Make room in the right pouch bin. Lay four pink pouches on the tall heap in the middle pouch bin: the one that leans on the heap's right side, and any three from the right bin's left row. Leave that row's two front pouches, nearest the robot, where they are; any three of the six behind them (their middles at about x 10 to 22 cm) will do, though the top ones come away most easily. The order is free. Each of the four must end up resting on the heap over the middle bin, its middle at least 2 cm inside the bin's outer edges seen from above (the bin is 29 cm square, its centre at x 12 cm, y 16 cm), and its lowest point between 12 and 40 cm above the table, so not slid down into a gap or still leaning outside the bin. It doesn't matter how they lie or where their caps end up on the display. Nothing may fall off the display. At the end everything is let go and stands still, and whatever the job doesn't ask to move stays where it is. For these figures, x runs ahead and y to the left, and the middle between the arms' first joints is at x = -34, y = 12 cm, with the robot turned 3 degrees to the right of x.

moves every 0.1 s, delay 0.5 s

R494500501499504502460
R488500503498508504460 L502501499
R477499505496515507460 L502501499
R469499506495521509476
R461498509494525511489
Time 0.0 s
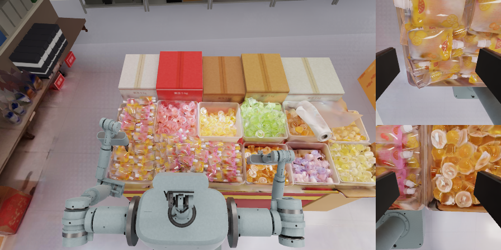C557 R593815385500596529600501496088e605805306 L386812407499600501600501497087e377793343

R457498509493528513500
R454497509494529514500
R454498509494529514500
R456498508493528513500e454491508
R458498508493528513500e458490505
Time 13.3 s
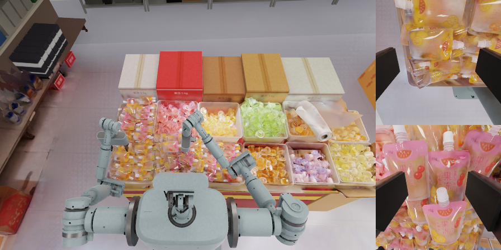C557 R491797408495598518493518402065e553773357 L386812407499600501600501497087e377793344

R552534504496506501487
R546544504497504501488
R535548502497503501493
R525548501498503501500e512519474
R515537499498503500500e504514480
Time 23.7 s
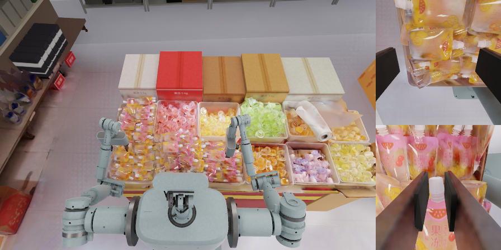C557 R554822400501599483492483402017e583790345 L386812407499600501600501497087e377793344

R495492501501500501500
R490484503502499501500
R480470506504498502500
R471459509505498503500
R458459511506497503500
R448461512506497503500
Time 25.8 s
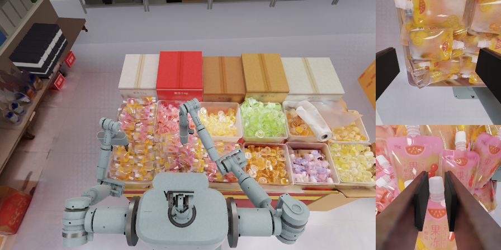C557 R487799415500600500501500400017e537761357 L386812407499600501600501497087e377793344

hold
R502490500500500502500
R504480500499500504500
R525477500500500506540
R544477500500499508540
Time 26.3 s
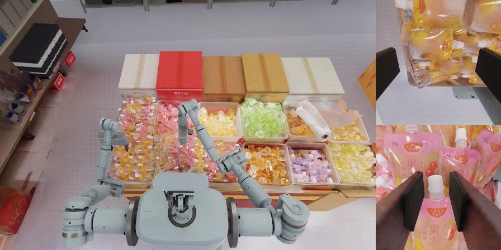C557 R486800415501600500501500400029e538761358 L386812407499600501600501497087e377793344

R555487500500499507540
R559495501501500505522
R545499500500500503507
R529500500
R513500499
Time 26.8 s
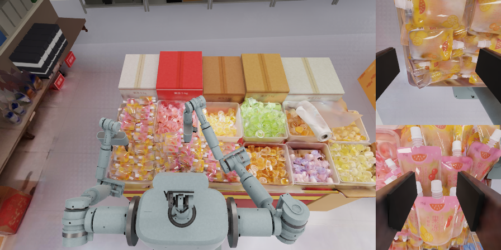C557 R495790414492600500502500400066e544764360 L386812407499600501600501497087e377793344

R503500500
hold
hold
hold
hold
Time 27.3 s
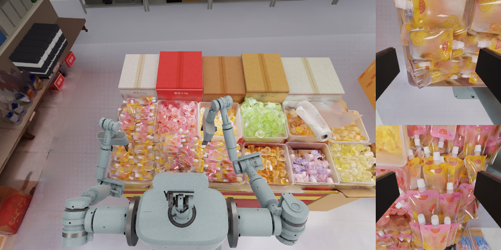C557 R515789414488599500503500400088e558771360 L386812407499600501600501497087e377793344

hold
hold
hold
hold
hold
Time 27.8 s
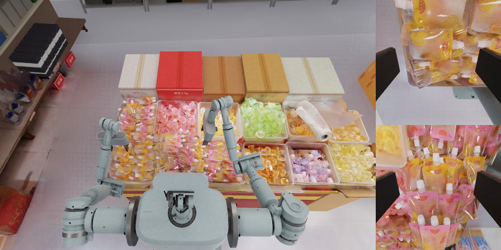C557 R515789414488599500503500400088e558771360 L386812407499600501600501497087e377793344

hold
hold
hold
hold
hold
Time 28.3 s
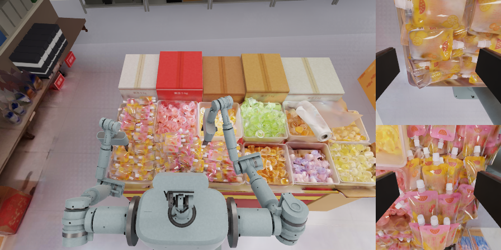C557 R515789414487599500503500400088e558771360 L386812407499600501600501497087e377793344

done
